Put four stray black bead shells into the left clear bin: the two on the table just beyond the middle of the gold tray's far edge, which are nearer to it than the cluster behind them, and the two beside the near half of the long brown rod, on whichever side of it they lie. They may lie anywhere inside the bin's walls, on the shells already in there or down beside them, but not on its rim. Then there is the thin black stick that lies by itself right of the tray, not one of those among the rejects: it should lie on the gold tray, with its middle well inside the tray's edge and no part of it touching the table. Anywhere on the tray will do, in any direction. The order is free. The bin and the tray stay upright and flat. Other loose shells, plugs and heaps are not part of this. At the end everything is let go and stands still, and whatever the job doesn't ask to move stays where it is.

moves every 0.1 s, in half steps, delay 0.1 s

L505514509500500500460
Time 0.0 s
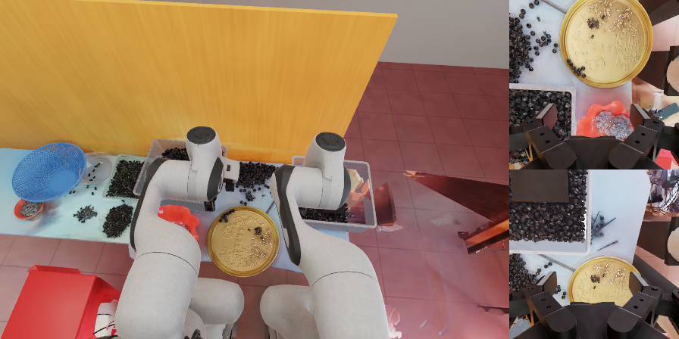C559 R545714352499600500494500400085e536631233 L469717356499600498493498400085e462630240

L510528517500500500460
L525570540500514500460
L539612558498528500460
L552654576496548499469
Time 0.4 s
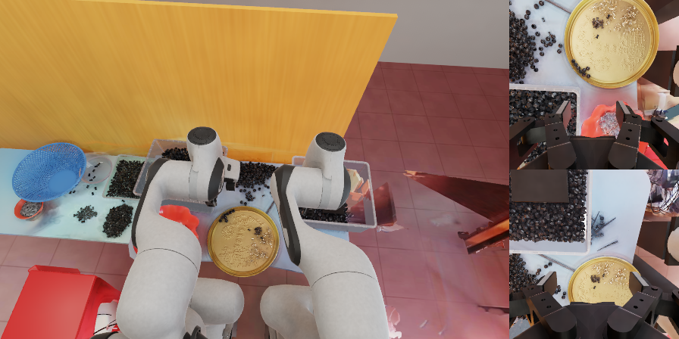C559 R545714352499600500494500400085e536631233 L470721361499600502489502401045e462628246

L561678585494564501477
L564690591492574501490
L564692593492578501500
L558684595492572501500
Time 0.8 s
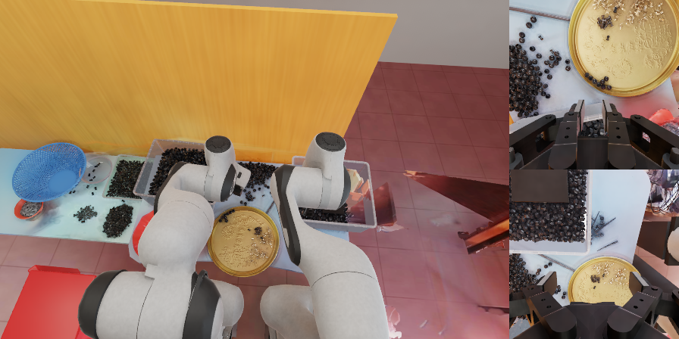C559 R545714352499600500494500400085e536631233 L479745372500600503456503410022e464623270

L554676596492564501500
L545652587494546501500
L539632574494530499500
L527598554496516499500
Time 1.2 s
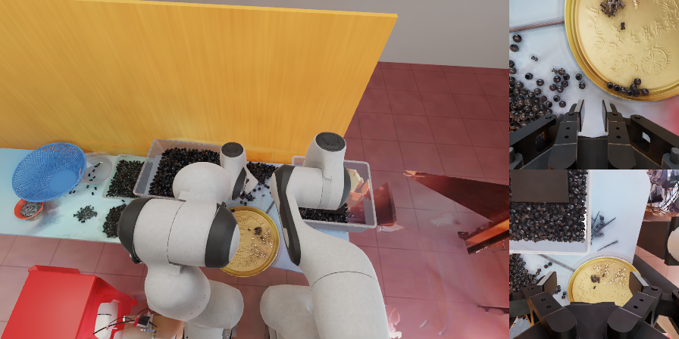C559 R545714352499600500494500400085e536631233 L486769384500600501433500425022e469626299

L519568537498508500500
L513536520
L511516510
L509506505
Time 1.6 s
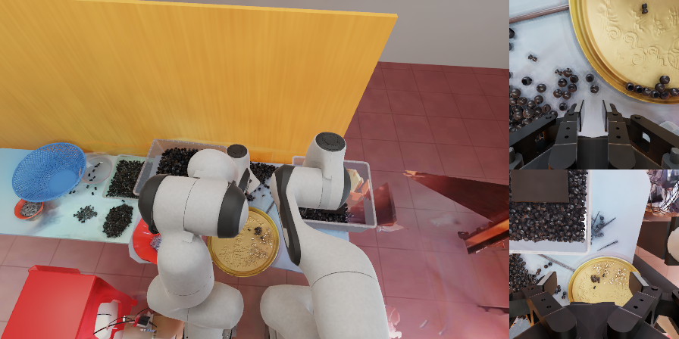C559 R545714352499600500494500400085e536631233 L487777388499600500432500427022e472630311

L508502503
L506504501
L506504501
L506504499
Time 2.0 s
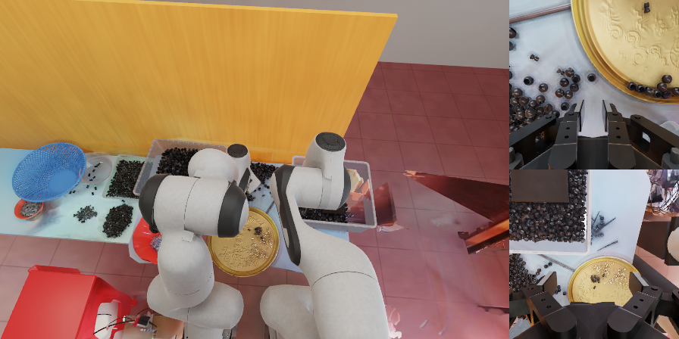C559 R545714352499600500494500400085e536631233 L488777389499600500431500428022e472630311

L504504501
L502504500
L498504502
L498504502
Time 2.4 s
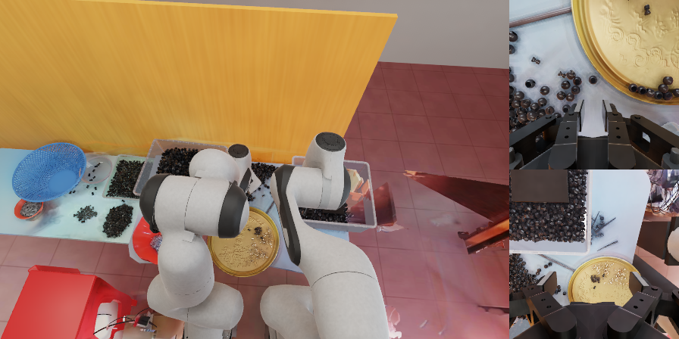C559 R545714352499600500494500400085e536631233 L489777388500600500431500428022e472630311

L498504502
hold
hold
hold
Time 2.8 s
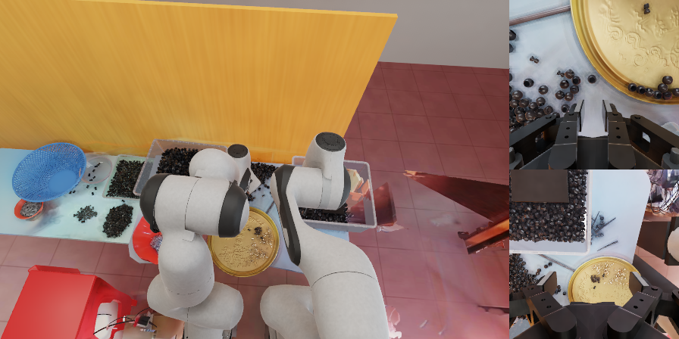C559 R545714352499600500494500400085e536631233 L488777388500600500431500428022e472631311

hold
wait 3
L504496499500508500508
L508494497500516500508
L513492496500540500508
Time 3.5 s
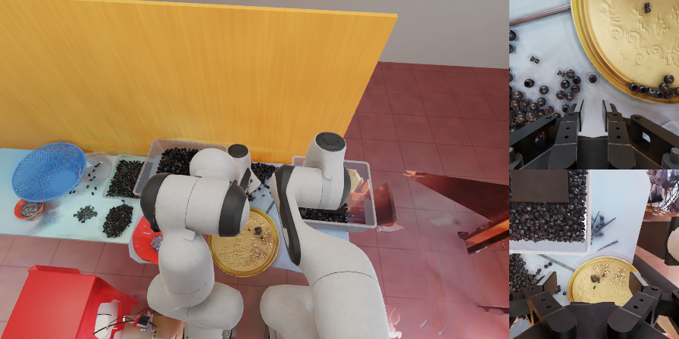C559 R545714352499600500494500400085e536631233 L488777389500600500429500430030e472631311

L517488492500558500500
L519486491500578500500
L517484490500588500500
L513484492500592500500
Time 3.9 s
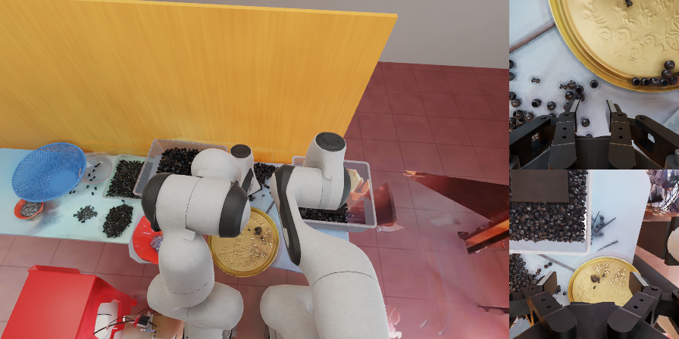C559 R545714352499600500494500400085e536631233 L492777388501600500409500460030e473631311

L507486491500590502500
L503490492500578502500
L499494492500568502500
L495498493499548504500
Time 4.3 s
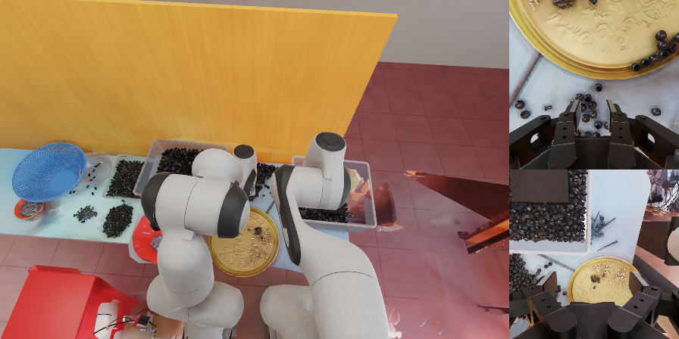C559 R545714352499600500494500400085e536631233 L495777388502600500400502501030e472631311

L491504495499534504500
L489504494499520504500
L487504494499512504500
L486502496499506504500
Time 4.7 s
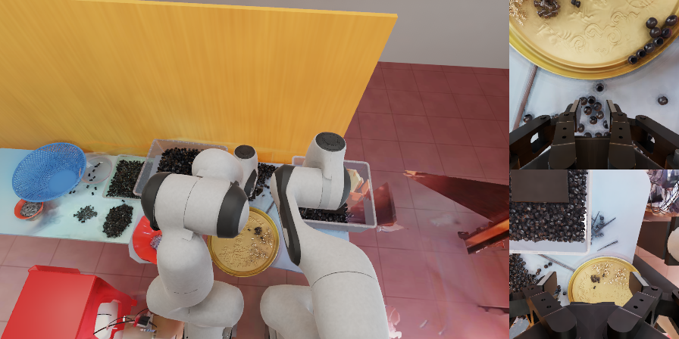C559 R545714352499600500494500400085e536631233 L496777387502600500401502513030e472631312

L486500496501504504500
L488500498501504504500
L488500498
L488500496
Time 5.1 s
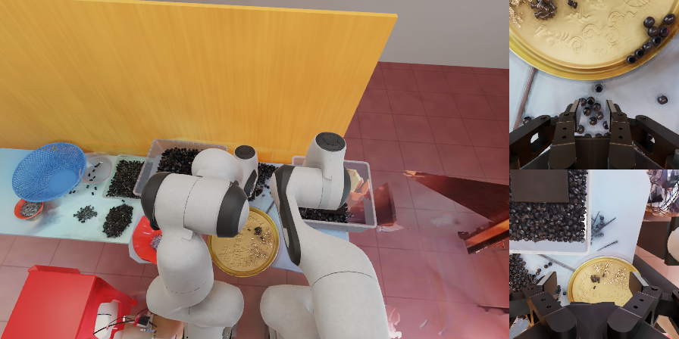C559 R545714352499600500494500400085e536631233 L495777387501600500401501516030e472631312

L492500497
L497500496
L501500494
L503500494
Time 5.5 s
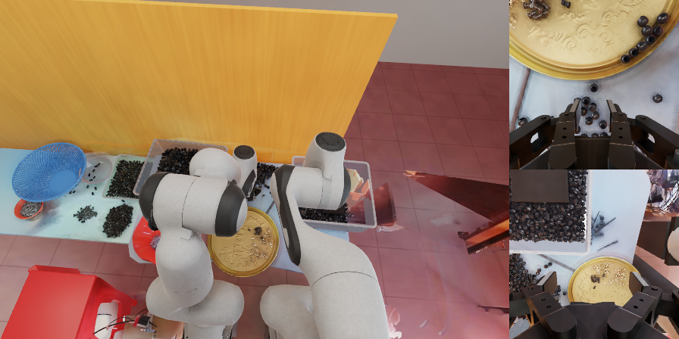C559 R545714352499600500494500400085e536631233 L494777387500600500401500516030e471631312

L503498496
hold
hold
hold
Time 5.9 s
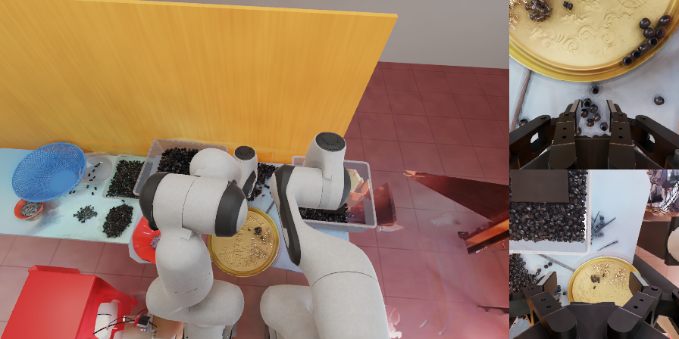C559 R545714352499600500494500400085e536631233 L495778387500600500401500515030e471631312

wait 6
L496512497
L493526495
L491540495
L491552493
L495556495
L498558498
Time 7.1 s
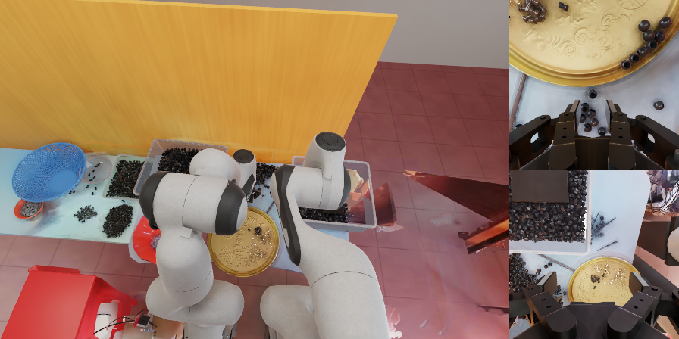C559 R545714352499600500494500400085e536631233 L493781385500600501401500515030e471632314

L500552498
L501546496
L500534498
L502524502
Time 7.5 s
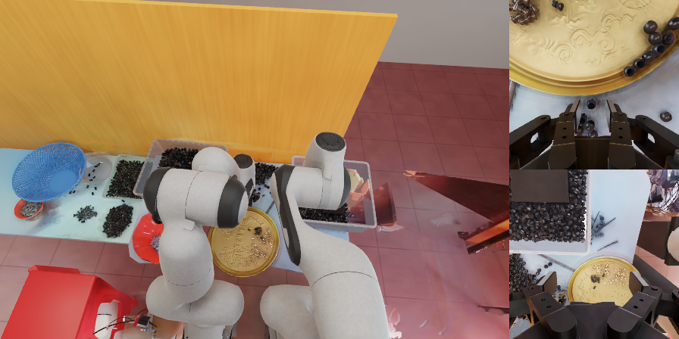C559 R545714352499600500494500400085e536631233 L493786384500600500401500515030e471634317

L501516504
L501514504
L501514504
L501514504
L501514504
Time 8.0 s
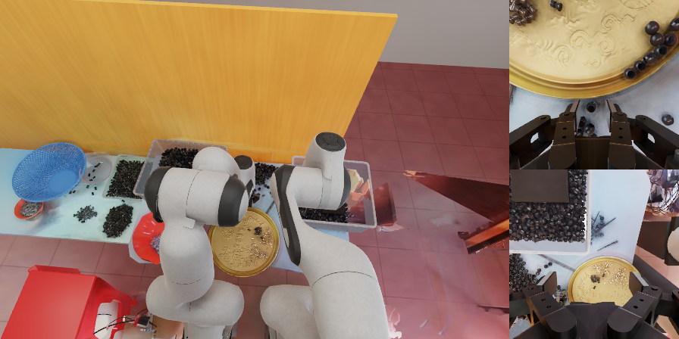C559 R545714352499600500494500400085e536631233 L493787384500600500401500515030e472634318

L503512504
L503508506
L503504508
L501500508
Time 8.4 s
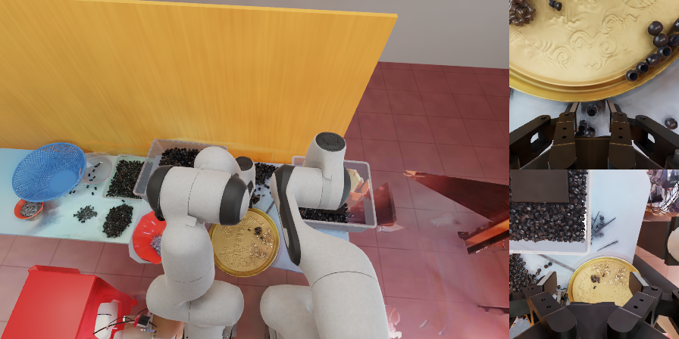C559 R545714352499600500494500400085e536631233 L493789384500600500401500515030e472635319

L499498506
hold
hold
hold
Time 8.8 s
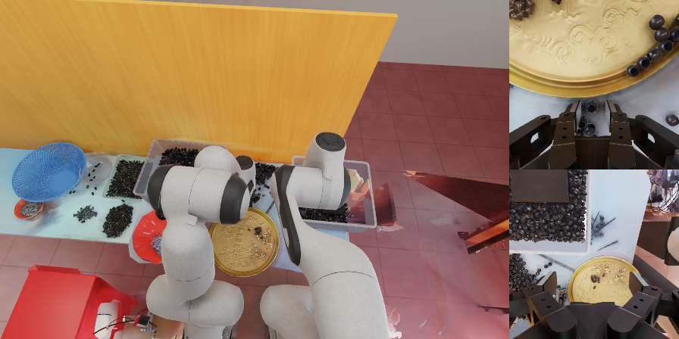C559 R545714352499600500494500400085e536631233 L493789385500600500401500515030e472636320

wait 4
L498498498498500500470
L500498498500500500470
L500496500500500500470
L500496500500500500485
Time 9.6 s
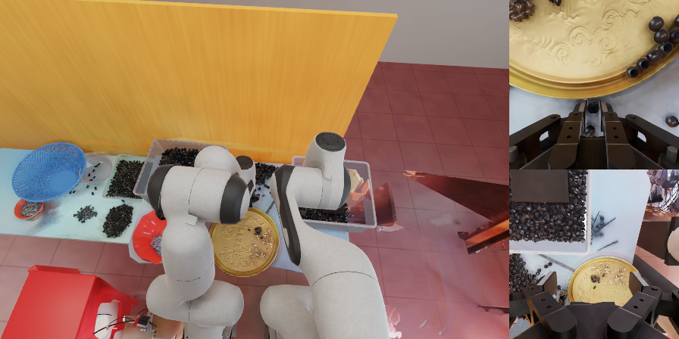C559 R545714352499600500494500400085e536631233 L493789384500600500401500515013e472636320

L500482500500500500488
L500466500500500500488
L496420501500500500488
L494378501
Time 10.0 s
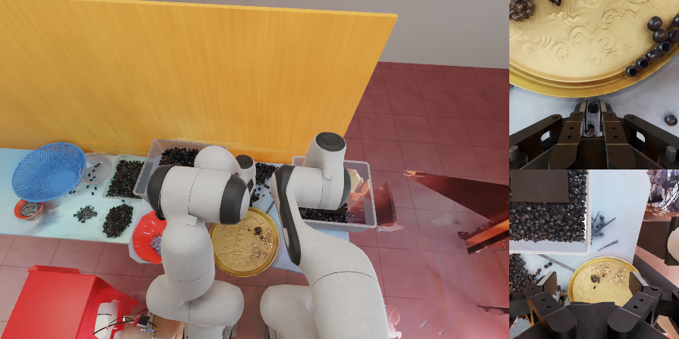C559 R545714352499600500494500400085e536631233 L493787385499600499401499515013e472634316

L481336504502488498490
L471310502503478496490
L449306505503468496490
L432314507503460496490
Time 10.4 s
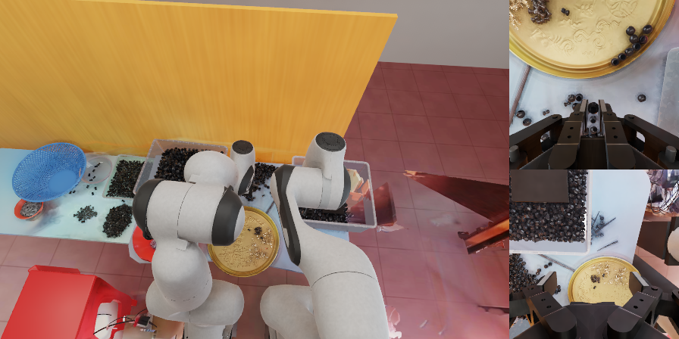C559 R545714352499600500494500400085e536631233 L489763388498600499400498507013e469627302

L405348515503454496490
L384378525503448494490
L364432536501448492490
L351474545499450492490
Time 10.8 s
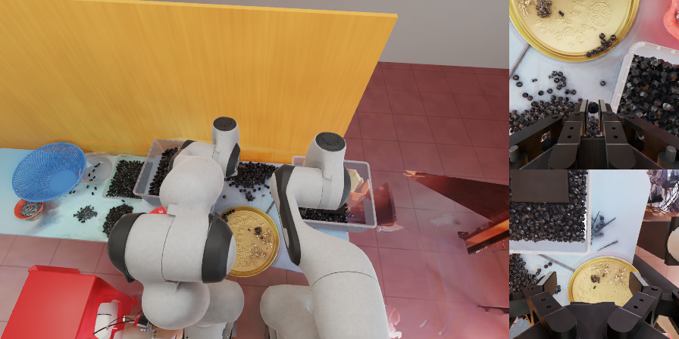C559 R545714352499600500494500400085e536631233 L471741392497600501401497483013e466623288

L358526548499456492490
L370562549497462494490
L405588544497474494490
L436600544499486494490
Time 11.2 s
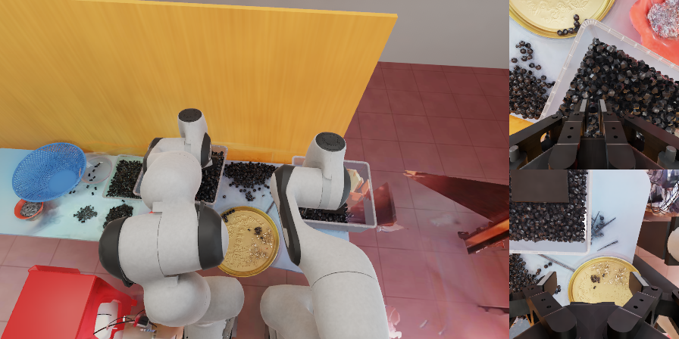C559 R545714352499600500494500400085e536631233 L448743396498600500407498463013e462624292

L469586536501494494490
L490566527
L503536521503500494490
L506514515503500494490
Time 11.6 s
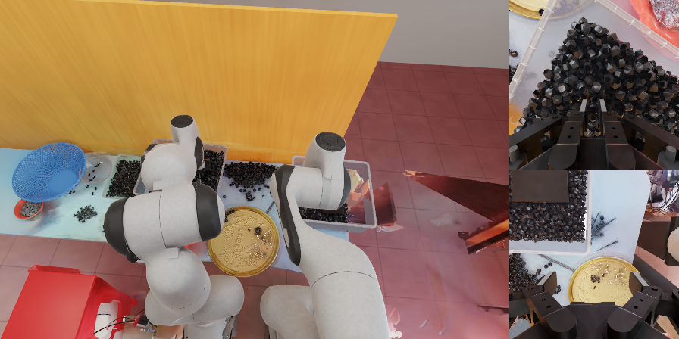C559 R545714352499600500494500400085e536631233 L443755399498600498408497460013e460627302

L506502513505500495490
L507500511505500495490
L507500509503500494518
L507502507503500494518
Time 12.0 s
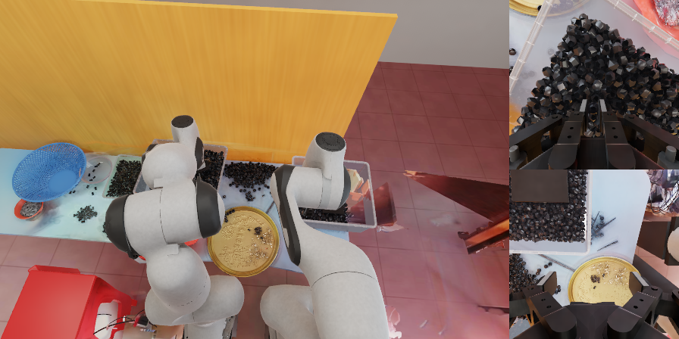C559 R545714352499600500494500400085e536631233 L443755400498600498408497460013e460627303

L507502507503502494518
L505502505503502496509
L504504503
L502504500
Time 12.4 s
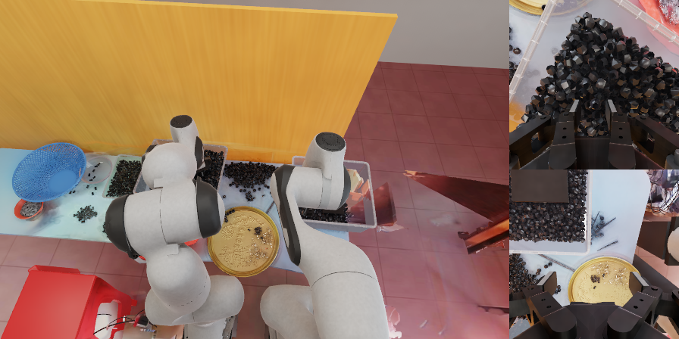C559 R545714352499600500494500400085e536631233 L444755401500600500408500460030e460627303

L500504500
L500504500
hold
hold
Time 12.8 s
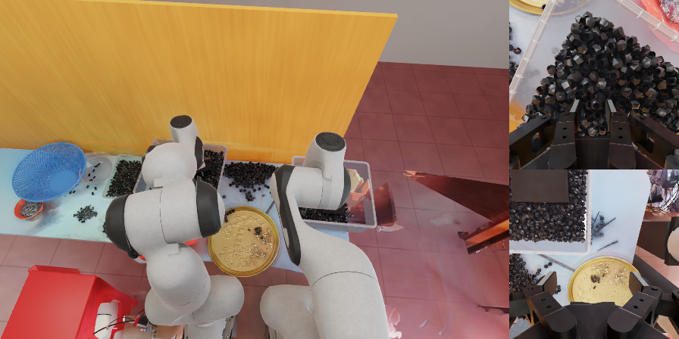C559 R545714352499600500494500400085e536631233 L444755401500600500408500461030e460627304

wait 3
L506486499502496500500
L512472498504492501500
L545448492511472506500
L577422486517454510500
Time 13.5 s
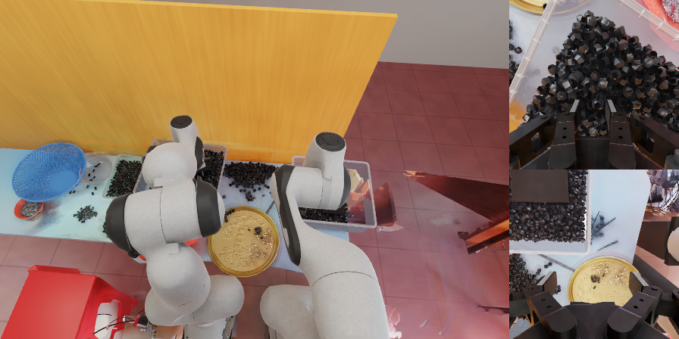C559 R545714352499600500494500400085e536631233 L445754402500600501410500457030e461627302

L604414476522440517500
L587430467518454517500
L588438459520450519500
L553458463516462516500
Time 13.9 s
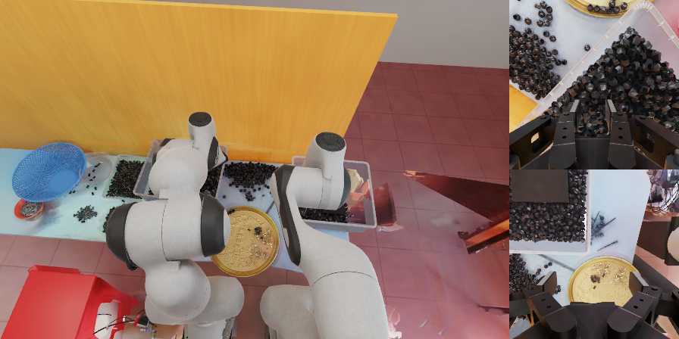C559 R545714352499600500494500400085e536631233 L460744402493599509424501435030e464624294

L559470466517452521500
L544480472514462518500
L562482472515452522500
L550484474512462518500
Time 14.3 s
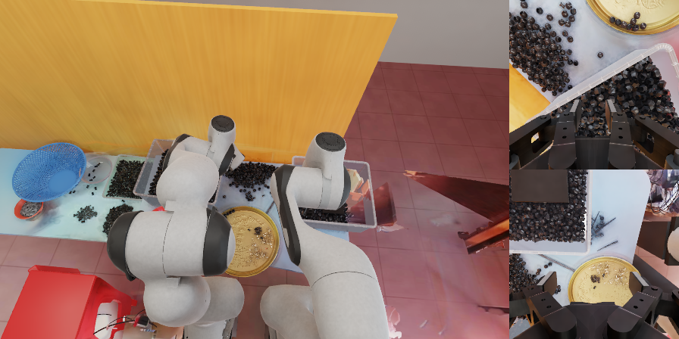C559 R545714352499600500494500400085e536631233 L469742399484598513440501420030e467623289

L560500472511452524500
L542502475509462521500
L554518477510450528500
L538518487509460523500
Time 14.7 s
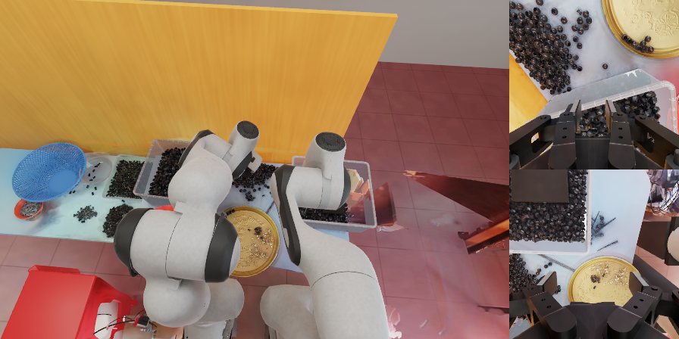C559 R545714352499600500494500400085e536631233 L479743395473595512459500409030e469623290

L525564495508452527500
L510608503508446529500
L483640510505456525500
L468658516502472516500
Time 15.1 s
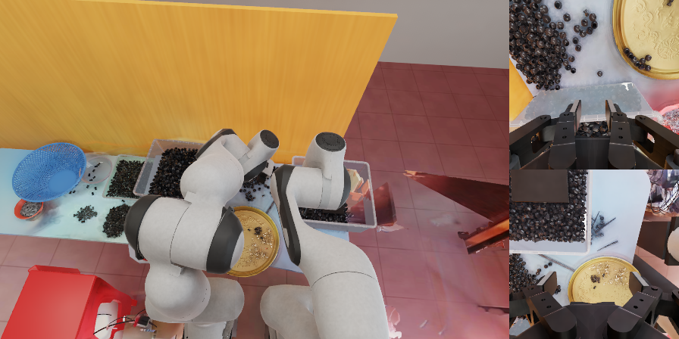C559 R545714352499600500494500400085e536631233 L482754392460591508482500402030e470626299

L457640520501486510500
L450616524503492506500
L456572524505496507500
L467540524507498507500
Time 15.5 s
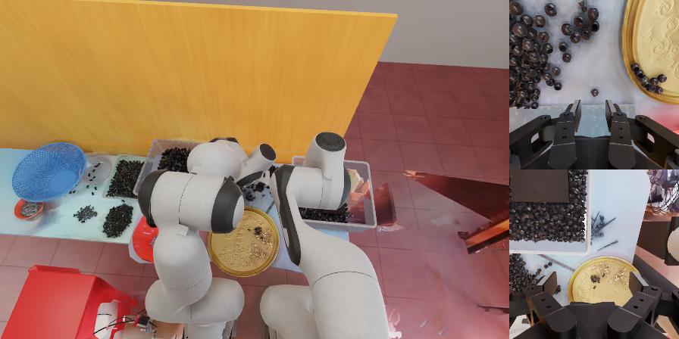C559 R545714352499600500494500400085e536631233 L477775392458591502488497401030e469632315

L479510523509498507500
L487496520509500507500
L489490519509500507500
L490490515509500507500
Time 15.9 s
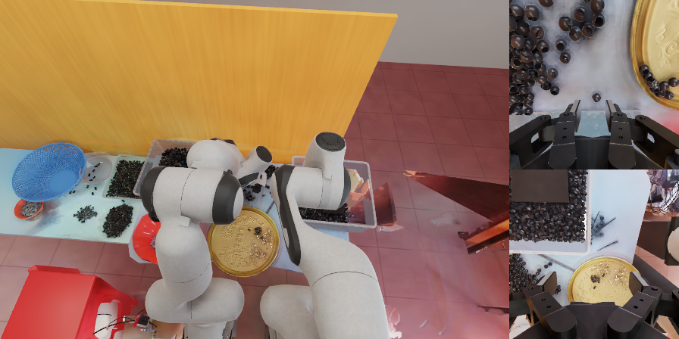C559 R545714352499600500494500400085e536631233 L476778393458591502488497401030e469635319

L490492513507500507500
L490492513507500507500
L490492511505500507500
L493494507503500506500
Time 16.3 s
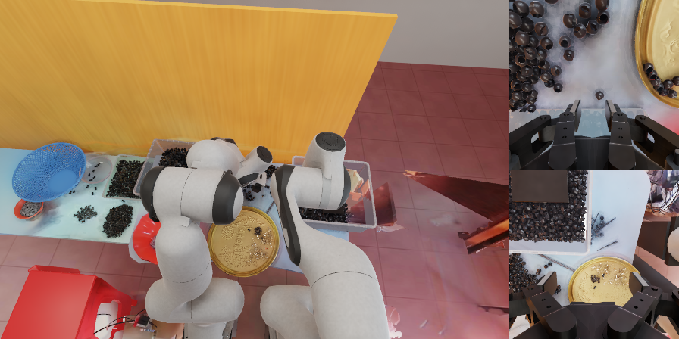C559 R545714352499600500494500400085e536631233 L475777395457590504488499401030e469635319

L496496503
hold
hold
hold
